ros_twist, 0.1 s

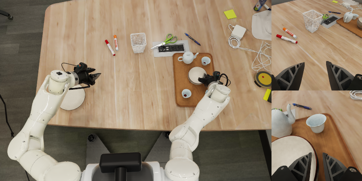R 576 -497 50, 77 -3 -64, -18 -97 -17, 17. L 555 158 193, 49 -60 -63, -70 -70 13, 40. Camera 32 -44 1266, 36 -1 -93, -4 -100 0

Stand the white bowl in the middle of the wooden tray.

right_twist: {linear: {x: -0.024, y: -0.010, z: 0.044}, angular: {x: 0.00, y: 0.00, z: 0.00}}
right_gripper: {position: 0.040}
left_twist: {linear: {x: 0.000, y: 0.000, z: 0.000}, angular: {x: 0.00, y: 0.00, z: 0.00}}
left_gripper: {position: 0.040}
